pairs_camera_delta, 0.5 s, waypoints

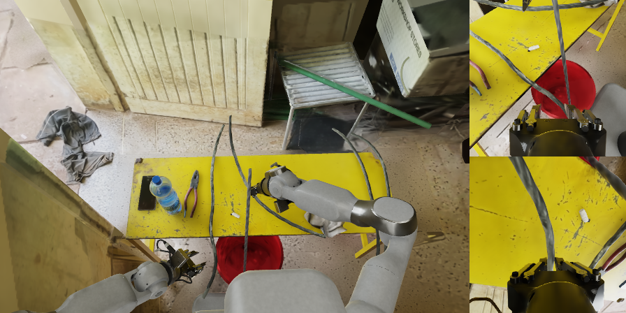R 62 134 1391, -34 13 93, -86 36 -36, 13. L -123 372 1253, 40 6 91, 67 66 -34, 44. Camera 1912, -2 -47 -88

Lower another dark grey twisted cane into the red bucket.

R: position x=+46 y=-32 z=-106 rotation rx=-20.7 ry=+0.7 rz=+22.8 grip=-13 | L: rotation rx=+0.1 ry=+0.0 rz=+0.0 grip=+1
